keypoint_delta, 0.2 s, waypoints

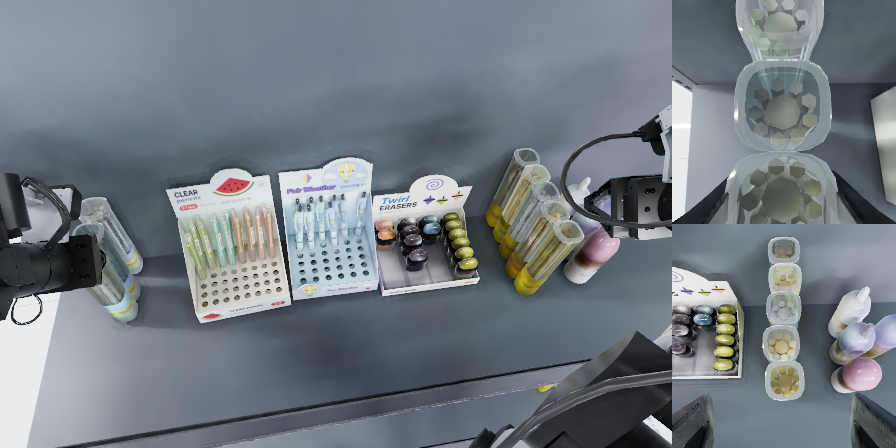R 353 430 349, -13 73 67, 99 4 15, 68. L -357 538 326, -11 81 57, 99 1 16, 42. Camera 708, 0 81 59, 100 0 0

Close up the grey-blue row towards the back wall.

R500500500496500499504500501 L499501507457494500539495514
